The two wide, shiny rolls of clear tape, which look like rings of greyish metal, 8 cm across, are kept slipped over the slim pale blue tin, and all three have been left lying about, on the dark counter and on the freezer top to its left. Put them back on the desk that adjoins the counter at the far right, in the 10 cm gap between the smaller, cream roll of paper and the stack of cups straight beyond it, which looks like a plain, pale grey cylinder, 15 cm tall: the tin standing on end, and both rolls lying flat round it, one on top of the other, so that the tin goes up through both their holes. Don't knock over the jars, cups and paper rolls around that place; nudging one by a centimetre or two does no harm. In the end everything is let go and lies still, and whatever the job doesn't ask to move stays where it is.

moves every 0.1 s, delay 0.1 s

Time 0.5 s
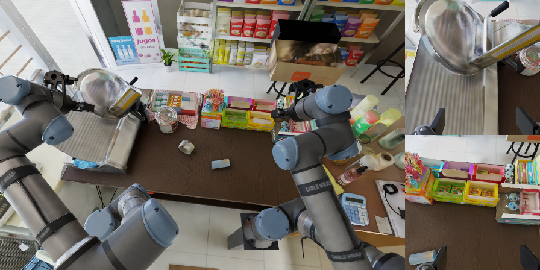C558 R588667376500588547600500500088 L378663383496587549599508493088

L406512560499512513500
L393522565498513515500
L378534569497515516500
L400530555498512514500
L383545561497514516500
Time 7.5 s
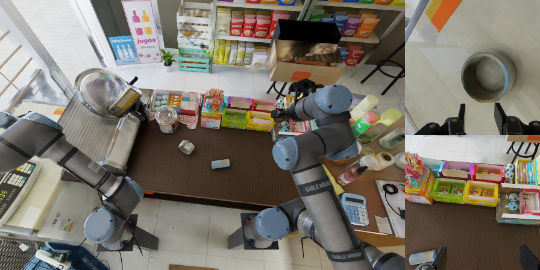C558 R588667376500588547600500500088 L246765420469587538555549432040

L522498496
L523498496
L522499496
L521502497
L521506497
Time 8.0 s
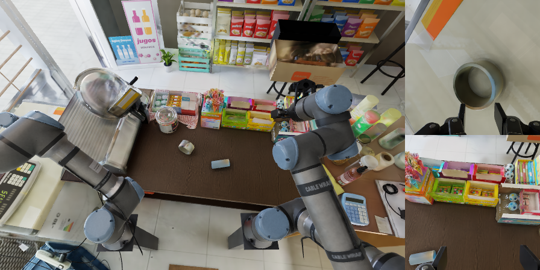C558 R588667376500588547600500500088 L252764419469587538555549432040

L518507498
L514512498
L509516499
L505518501
L502521502
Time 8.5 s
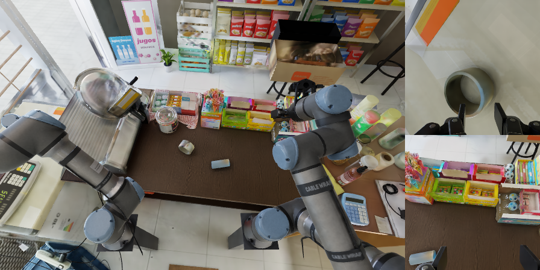C558 R588667376500588547600500500088 L256767418469587538555549432040

L500522504
L498522506
L497519507
L496517507
L497514506
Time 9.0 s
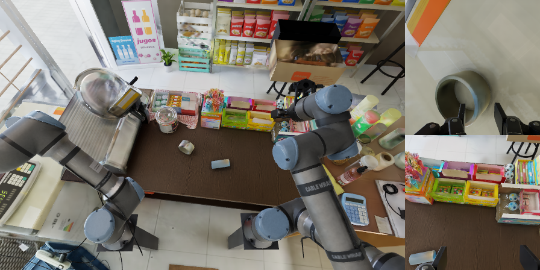C558 R588667376500588547600500500088 L256773419469587538555549432040

L497511505
L498507504
L499505503
L500503502500500500460
L500502502500500500460
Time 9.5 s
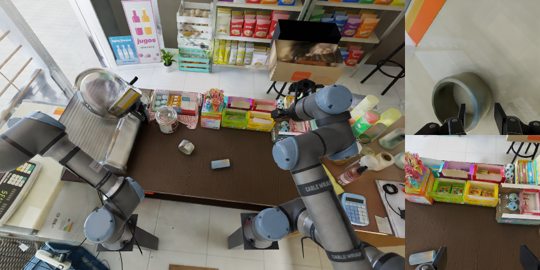C558 R588667376500588547600500500088 L255776420469587538555549432040

L500501502500500500460
hold
L500501501500500500470
L500501501500500500483
L501501500500500499486
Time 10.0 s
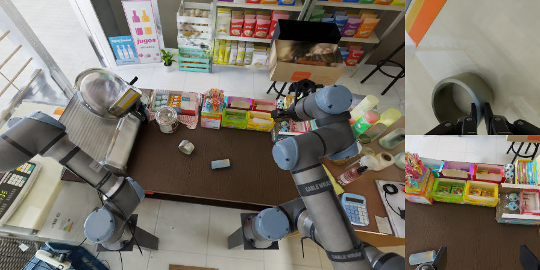C558 R588667376500588547600500500088 L255776421469587538555549432014

L501501500500500499487
L501501500500500499487
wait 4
L500496499
L500491499
L500485499
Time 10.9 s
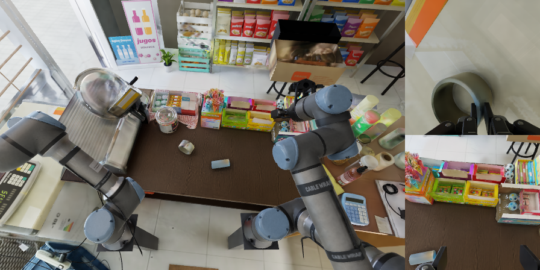C558 R588667376500588547600500500088 L255776421469587538555549432014

L500479499
L499477500
L499476500
L499475500
L499476500
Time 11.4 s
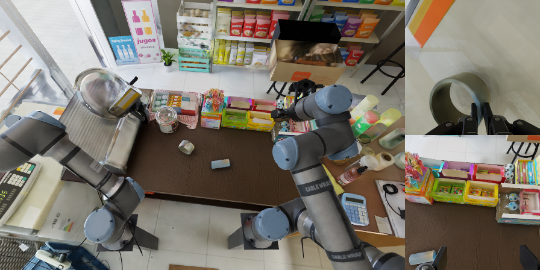C558 R588667376500588547600500500088 L256771421470588538555548432013

L498481500
L498486500
L498491500
L499493500
L499495500
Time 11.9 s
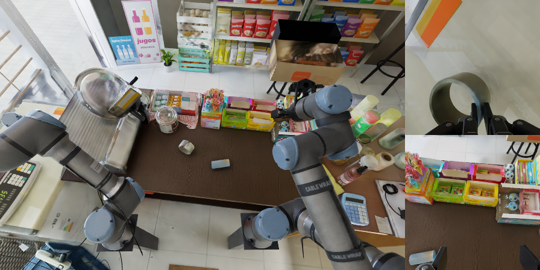C558 R588667376500588547600500500088 L256767421470588538555548432013

L499496500
L499497500
hold
hold
hold
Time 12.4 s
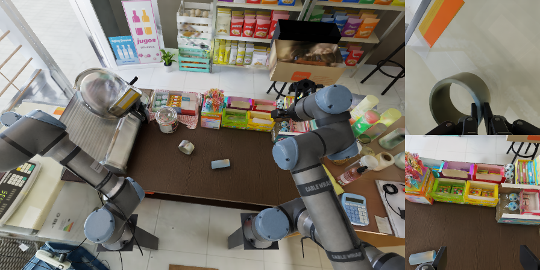C558 R588667376500588547600500500088 L255766421469587538555549432013

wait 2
L502496501501501500490
L507483506502501501490
L516461513505502502490
L529435520508503503490
L545407528512504503490
L561381533515505504490
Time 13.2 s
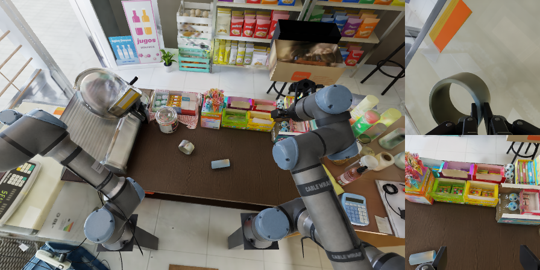C558 R588667376500588547600500500088 L259755424468585543553553434013

L553402526513504503490
L567387526515505503490
L583372523517507503490
L570395518514506502490
L589377515517508502490
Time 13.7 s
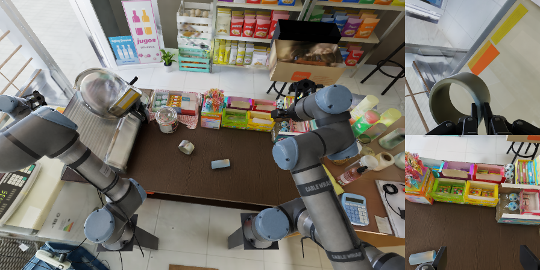C558 R588667376500588547600500500088 L278719434467575557547565440013

L569410509512506501490
L591390505516508502490
L571417502512506501490
L597396496516508501490
L576421495512506501490
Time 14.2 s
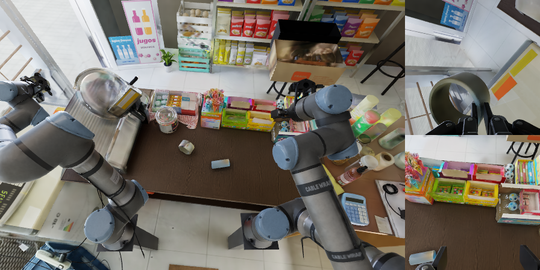C558 R588667376500588547600500500088 L301689437470565570541575448013

L603401487515509501490
L580425488512507501490
L607407478515510501490
L583430481512508500490
L609415470515511500490
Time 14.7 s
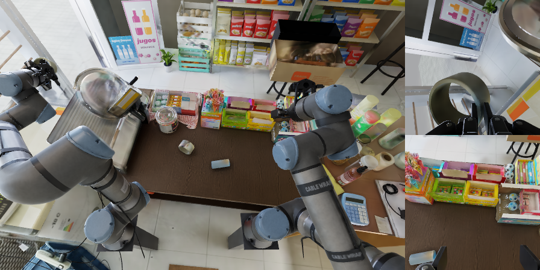C558 R588667376500588547600500500088 L329661434475553581535583456012

L585437475512509500490
L608425462514511500490
L584444469511509500490
L605435456513511500490
L621431443515513500490
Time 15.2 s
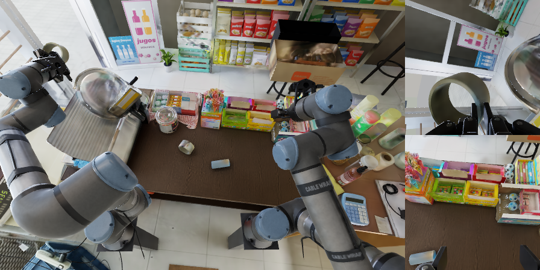C558 R588667376500588547600500500088 L357640426483541590530589465012

L600446452513511500490
L610446442514513499490
L611451435514514499490
L587463448511511499490
L589466443511511499490
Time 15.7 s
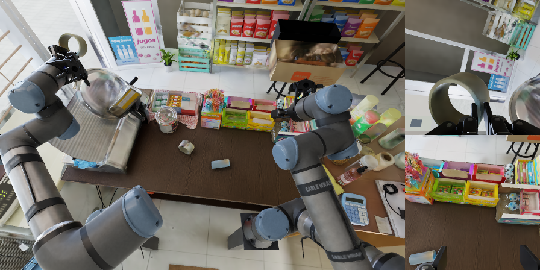C558 R588667376500588547600500500088 L391622411495527596526593475012

L585471443510511500490
L581475443510511500490
L571480448508510500490
L554487459506508500490
L535493473504505499490
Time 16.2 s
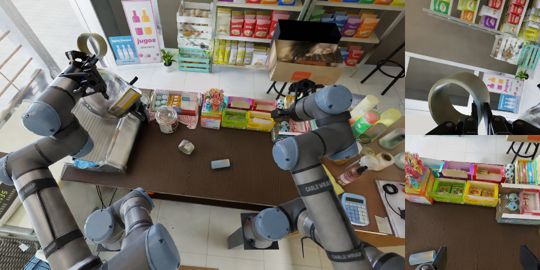C558 R588667376500588547600500500088 L415614395506517598523596482012

L520497484502503499490
L511499492
L505500497
L503501499
L501502500
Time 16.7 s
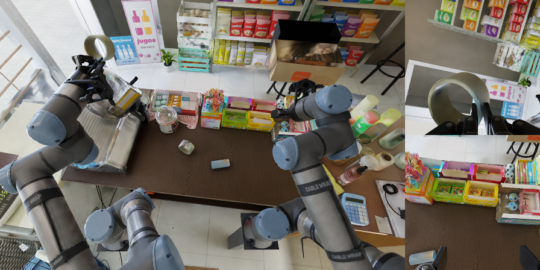C558 R588667376500588547600500500088 L420612392508515598523596483012

hold
hold
L500504503
L503512512497502499490
L507526525492504498490
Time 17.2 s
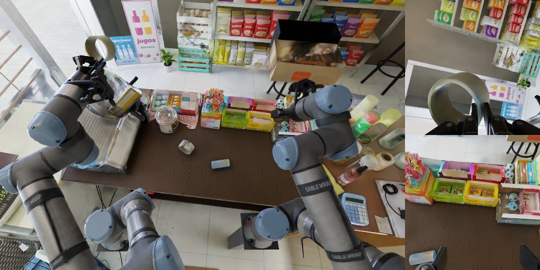C558 R588667376500588547600500500088 L421613392509516598523596483012

L515545541487507497490
L528567555481510497490
L547591566476513499490
L542577554480511500490
L561598555477514502490
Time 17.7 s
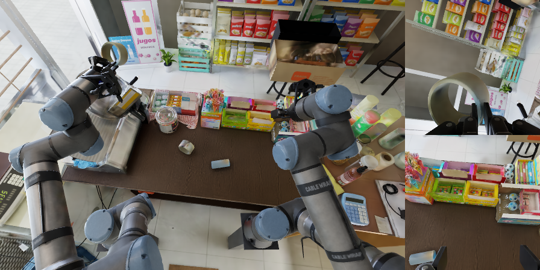C558 R588667376500588547600500500088 L427631407518532593524590464012

L582619552474516506490
L571599540479513505490
L593623534475516509490
L572593522482512508490
L594619513478516512490
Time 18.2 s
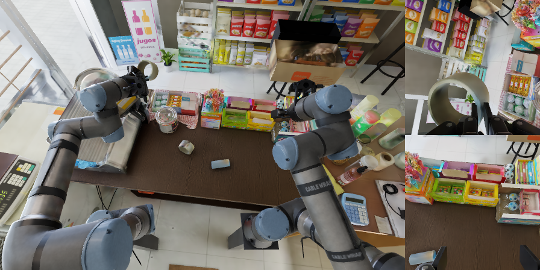C558 R588667376500588547600500500088 L449664421529554579514579440012

L573591506484513510490
L596619494480517515490
L574592492485513512490
L594618477483517516490
L571591479487513513490
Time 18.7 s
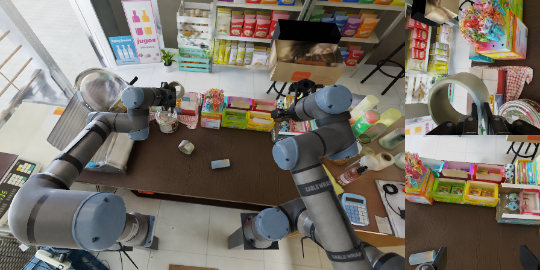C558 R588667376500588547600500500088 L474695422533572562495566425012

L586613463485517517490
L565585470489513514490
L575603455488516518490
L556578464491512514490
L561591451491515516490
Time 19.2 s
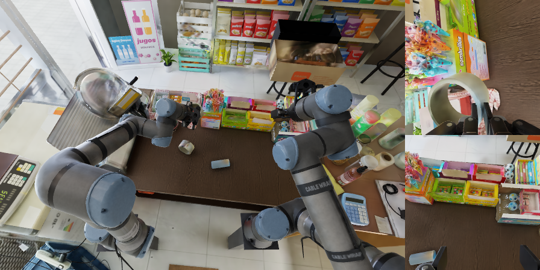C558 R588667376500588547600500500088 L497725412529584545474552419012

L559594445491516517490
L555591443492516517490
L544574451494513514490
L529551466496509510490
L517530480498505506490
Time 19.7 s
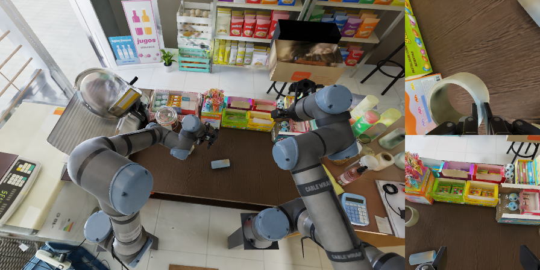C558 R588667376500588547600500500088 L513751397521592533455539420012

L508515490499503503490
L504507496
L502502499
hold
hold
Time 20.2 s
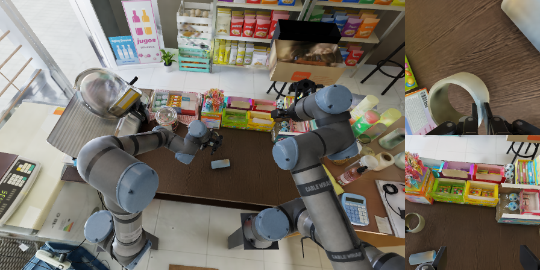C558 R588667376500588547600500500088 L516754394519593532452537421012

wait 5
L499506500498500502490
L499512500496500503490
L499513500496500503490
L499515500497500502490
L499516500
L499515500
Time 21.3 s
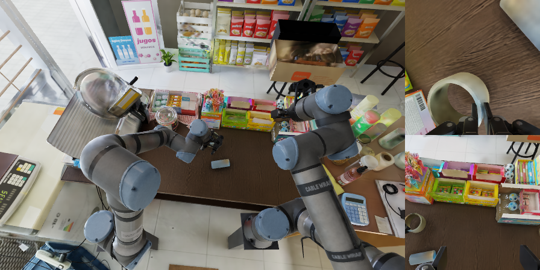C558 R588667376500588547600500500088 L516757395517594529451534420012

L499514500
L499512499
L499511499
L499509499
L499507499
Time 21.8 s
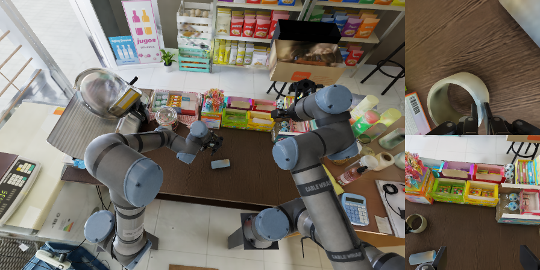C558 R588667376500588547600500500088 L516761395517594529451534420012

L499505499
L499504499
L499503499499500501529
L500502499499500500529
L500501499499500500529
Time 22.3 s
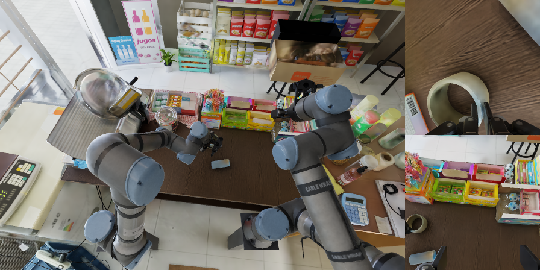C558 R588667376500588547600500500088 L515762395517594529451533420012

L500500499500500500529
L500499500500500500523
L500499500500500500509
hold
hold
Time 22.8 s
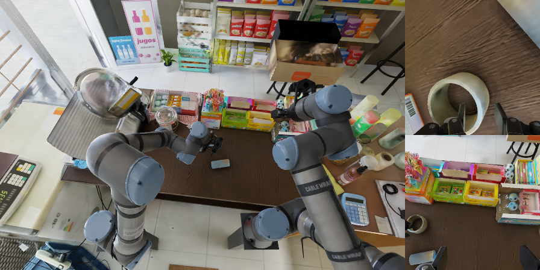C558 R588667376500588547600500500088 L515762395517594528451533419040

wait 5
L499494499
L498489497
L497484496
L497483496
L497482495500500500540
L496481494500500500540
L496480493500500500540
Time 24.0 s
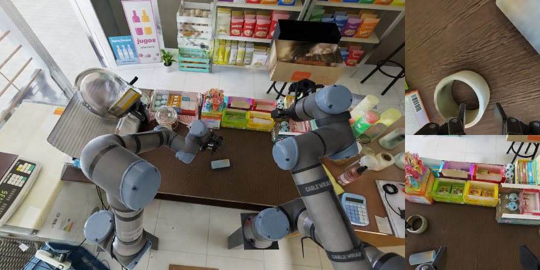C558 R588667376500588547600500500088 L515757394517594529451534420040

L496482494500500500540
L497487495500500501539
L498492496500500501525
L498496497500500501511
L499499498500500500508
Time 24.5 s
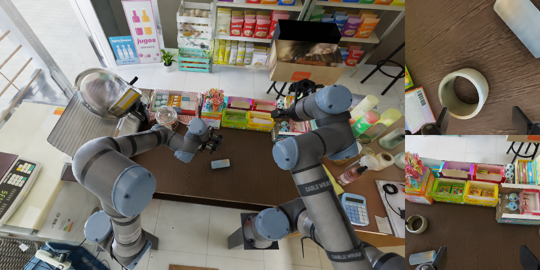C558 R588667376500588547600500500088 L514752392517594529451533420085

hold
hold
hold
hold
hold
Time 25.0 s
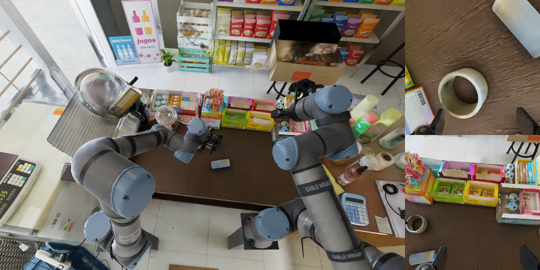C558 R588667376500588547600500500088 L514752392517594529451534420088

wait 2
L498494502
L492477507501498499500
L482452513503496498500
L469421519505493496500
L455391522507490494500
L461407517506492495500
L449389513507490494500
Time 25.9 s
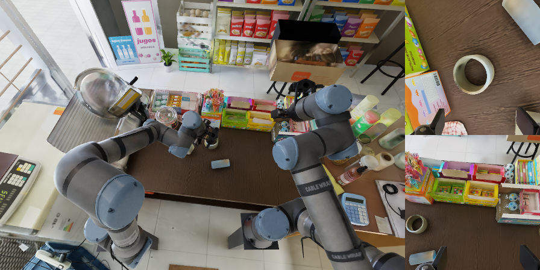C558 R588667376500588547600500500088 L506732396519592534457539418088

L437374504509488494500
L447397501507490495500
L435381490509489494500
L451413489507492496500
L440398478509490495500
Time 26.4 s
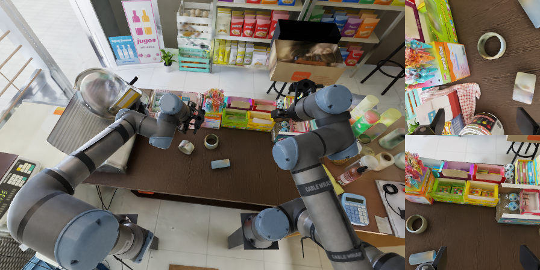C558 R588667376500588547600500500088 L489700396519588543469547418088

L430388464510489495500
L442408468508491496500
L436403454509489495500
L436406444510489495500
L450427453508491496500
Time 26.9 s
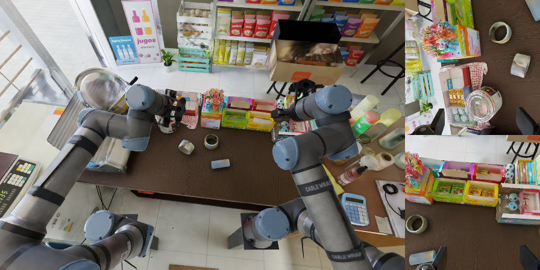C558 R588667376500588547600500500088 L471671386518583553480556420088

L451430445509491497500
L456439444508491497500
L460446445508492498500
L469458454506494498500
L479472467504496499500
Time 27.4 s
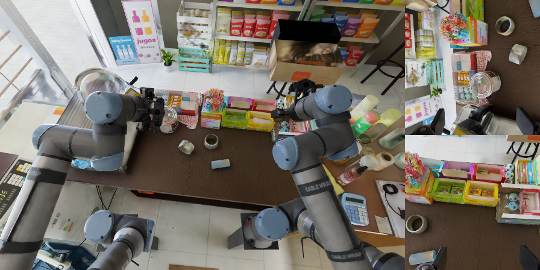C558 R588667376500588547600500500088 L458651369515577562489563423088

L488483480503497499500
L494491489
L497495495
L498497497
L499499499
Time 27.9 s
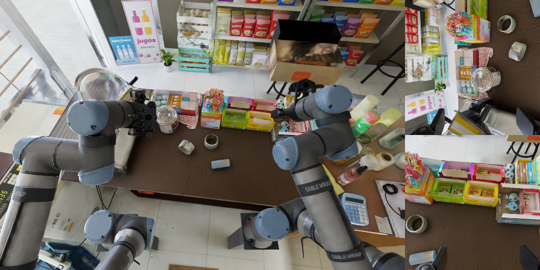C558 R588667376500588547600500500088 L455647364514576564491565425088

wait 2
R497503504
R488513515500499500500
R475527530499497500500
R458547546498496500500
R440567559498494500500
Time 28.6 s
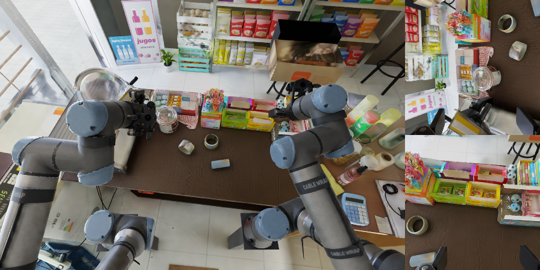C558 R585671380500588547600500501088 L455647364514575564491566425088

R423587565497493501500
R435573551498494501500
R426586547497493500500
R418598540497492500500
R434580529498494500500
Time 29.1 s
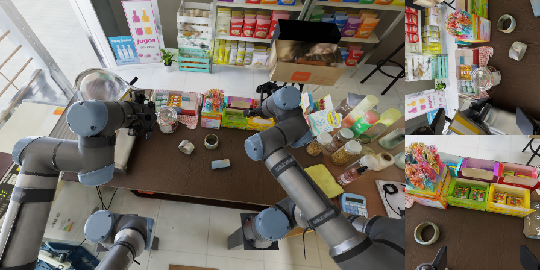C558 R563694396496589545600500508088 L455647364514576564491565425088

R425594522498493500500
R422602512498493500500
R438583507498494500500
R435591499498493499500
R438592490498493499500
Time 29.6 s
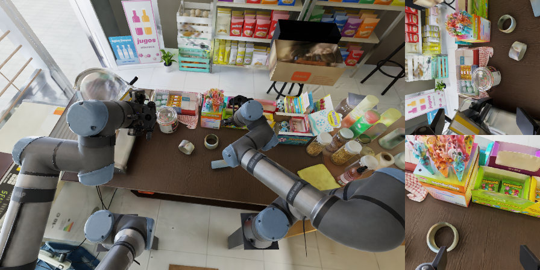C558 R541722401493590542599500515088 L455647364514575564491565425088

R440594483498493499500
R446589478498493499500
R456576476498494499500
R469557480498495500500
R481537485499497500500
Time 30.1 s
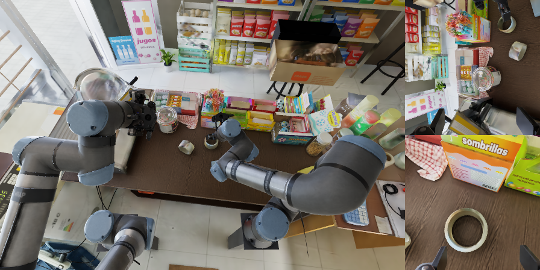C558 R525747395491591540598500522088 L455647364514575564491565425088

R489522491
R495512495
R498506497
R499503499
hold
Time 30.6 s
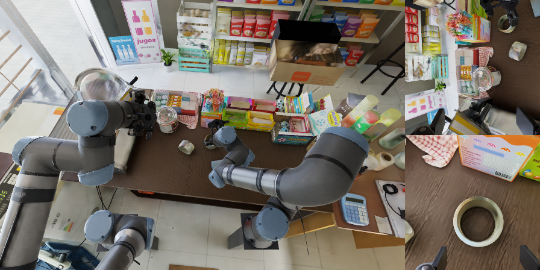C558 R522753393490591539597500524088 L455647364514575564491565425088

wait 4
R499505501
R499511502
R498512502
R498516503
R498518504
